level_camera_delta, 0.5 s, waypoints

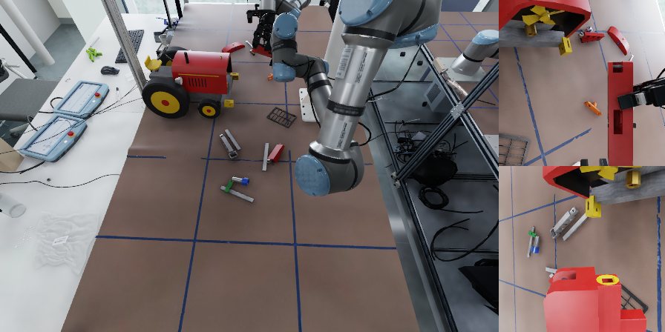R 79 714 1161, -2 74 -67, 4 67 74, 73. L 108 638 1002, -1 75 66, 30 -63 72, 13. Camera 1009, 0 83 56, 100 0 0

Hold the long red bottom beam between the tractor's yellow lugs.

R503487484494500501459 L508493536507501496499
